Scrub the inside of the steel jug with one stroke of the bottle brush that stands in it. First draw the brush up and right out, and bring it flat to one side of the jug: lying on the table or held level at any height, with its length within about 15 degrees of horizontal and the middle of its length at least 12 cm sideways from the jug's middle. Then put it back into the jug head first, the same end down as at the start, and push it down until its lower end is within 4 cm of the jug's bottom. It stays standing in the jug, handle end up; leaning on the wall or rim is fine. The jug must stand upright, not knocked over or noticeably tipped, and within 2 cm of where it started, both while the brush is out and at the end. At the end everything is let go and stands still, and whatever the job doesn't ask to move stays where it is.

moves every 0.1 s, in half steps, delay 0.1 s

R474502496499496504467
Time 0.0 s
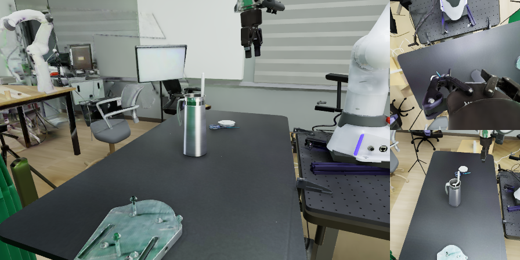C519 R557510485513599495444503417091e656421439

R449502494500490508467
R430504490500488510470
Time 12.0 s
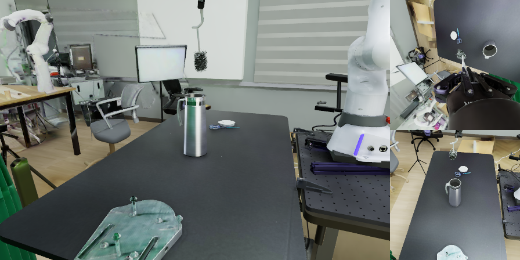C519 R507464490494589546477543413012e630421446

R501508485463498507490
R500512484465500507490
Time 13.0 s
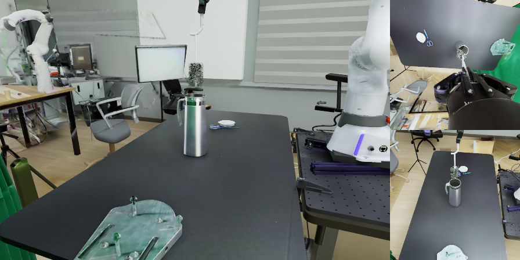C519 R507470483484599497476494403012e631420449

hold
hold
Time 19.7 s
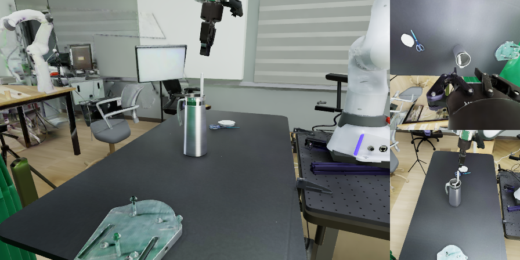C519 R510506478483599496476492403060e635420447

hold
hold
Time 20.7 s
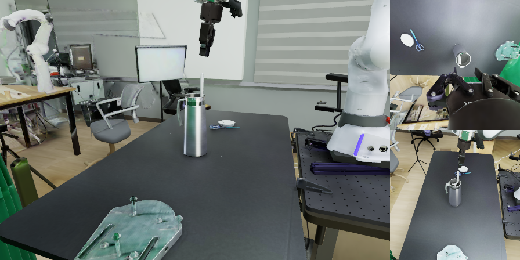C519 R510507478483599496476492403060e635420447

hold
hold
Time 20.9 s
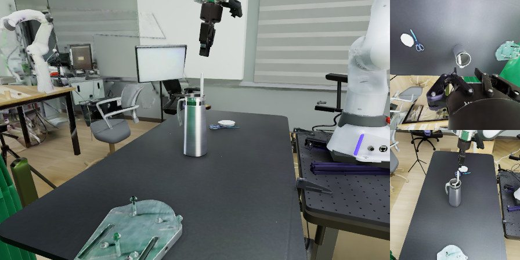C519 R510507478483599496476492403060e635420447

hold
hold
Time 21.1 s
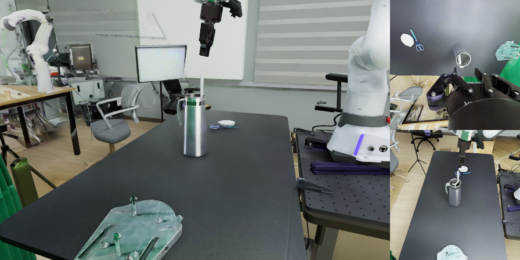C519 R510507478483599496476492403060e635420447

done
